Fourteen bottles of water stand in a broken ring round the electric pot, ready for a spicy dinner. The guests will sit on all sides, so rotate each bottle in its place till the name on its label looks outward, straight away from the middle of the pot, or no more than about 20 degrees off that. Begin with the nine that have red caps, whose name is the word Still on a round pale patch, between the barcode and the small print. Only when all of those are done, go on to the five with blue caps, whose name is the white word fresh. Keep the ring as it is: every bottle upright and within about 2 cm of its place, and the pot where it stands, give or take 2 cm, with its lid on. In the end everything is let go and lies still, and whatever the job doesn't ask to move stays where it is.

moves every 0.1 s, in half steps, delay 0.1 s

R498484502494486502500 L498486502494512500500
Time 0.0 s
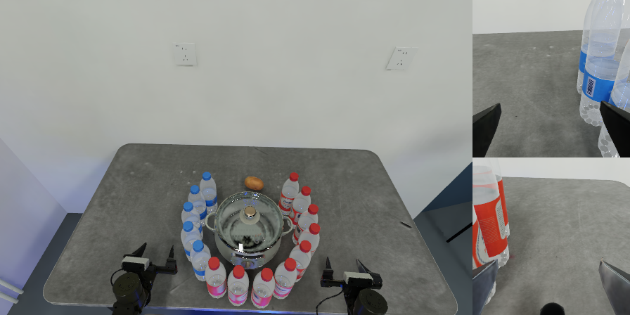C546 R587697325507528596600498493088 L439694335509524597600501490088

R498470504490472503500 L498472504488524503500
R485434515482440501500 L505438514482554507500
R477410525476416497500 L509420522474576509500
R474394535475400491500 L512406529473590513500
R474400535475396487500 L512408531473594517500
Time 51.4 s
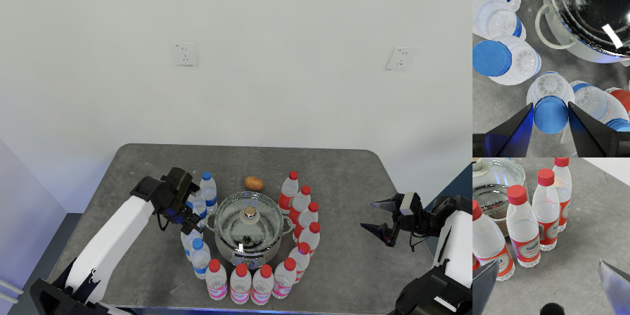C546 R600661344434554552562500578087 L465672340515597521581500442030

L486500505502440504500
L484502503500428504500
L484502501498426504500
L484502501498424504500
L482502499498424504500
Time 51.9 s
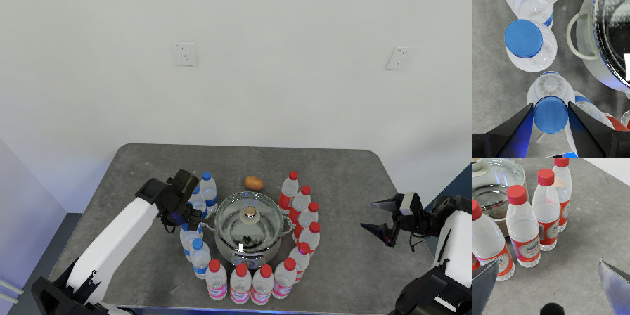C546 R600661344434554552562500578087 L464672341502597526599501488030

L482502499500424506500
L484500499500424506500
L484500497500424506500
L484500495500426504500
L484500495500442506500
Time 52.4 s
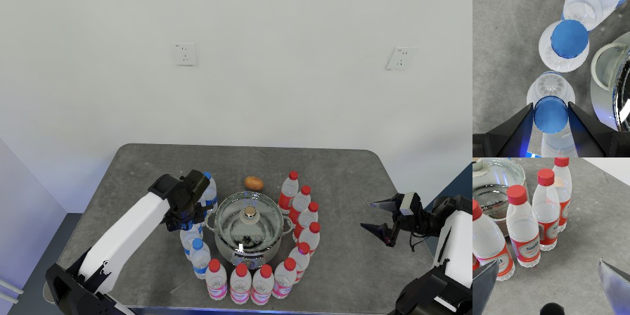C546 R600661344434554552562500578087 L463672341488596524590501544030

L486500495500458506500
L490500497500478506514
L490500499500490504514
L492500498498496504510
L494500498
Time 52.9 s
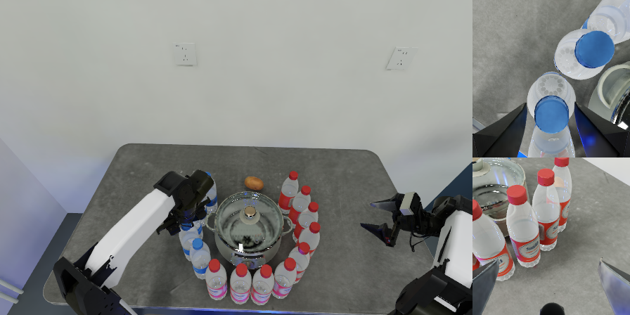C546 R600661344434554552562500578087 L462672340483596522581501559043

L494500498
L494500498
L494500500
L496476500502496504500
L498454500502492504500
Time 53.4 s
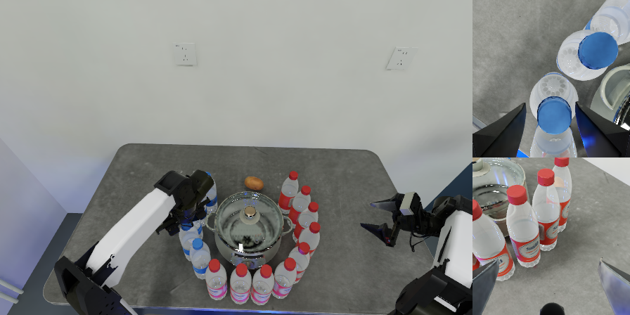C546 R600661344434554552562500578087 L462671340481596521580502560043

L496456506506484504505
L495472512506478504505
L491488553508474504509
L489494587510474503506
L492506579506482502500
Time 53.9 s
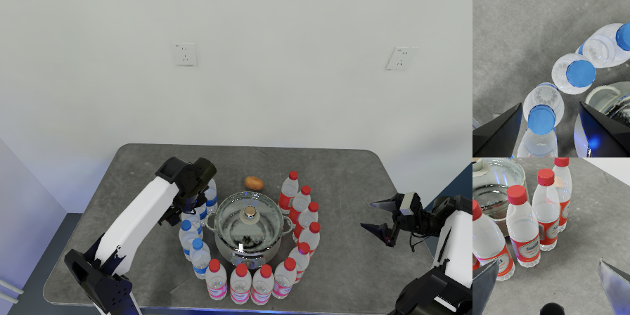C546 R600661344434554552562500578087 L461664350475594524569500573053

L503512554502494500500
L507508526
L507504510
L504502502
hold
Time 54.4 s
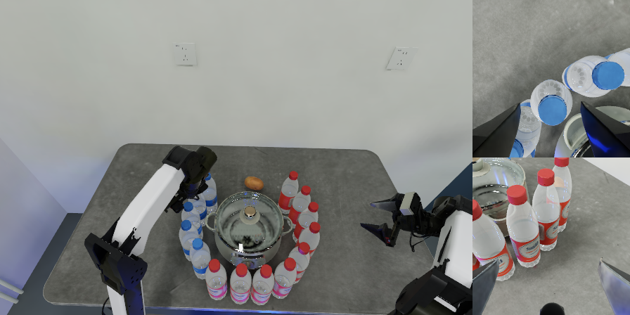C546 R600661344434554552562500578087 L461665357474594524566499575053

hold
hold
hold
L502518500502478500496
L500534502504458502500
L498538500502458504492
